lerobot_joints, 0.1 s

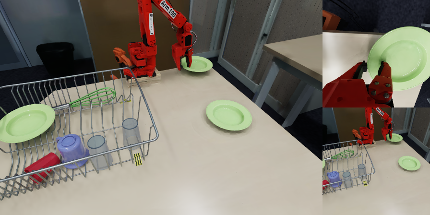R joints -99 -4 46 45 2, -27 177 31, 0 6 -100, -15 99 6, 22. Camera 562 -98 382, -72 22 -66, 28 96 1
{"j1.pos": -99.0, "j2.pos": -4.5, "j3.pos": 46.1, "j4.pos": 45.3, "j5.pos": 1.9, "grip.pos": 20}

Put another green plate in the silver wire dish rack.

{"j1.pos": -97.0, "j2.pos": -13.6, "j3.pos": 44.2, "j4.pos": 54.8, "j5.pos": 1.9, "grip.pos": 0}
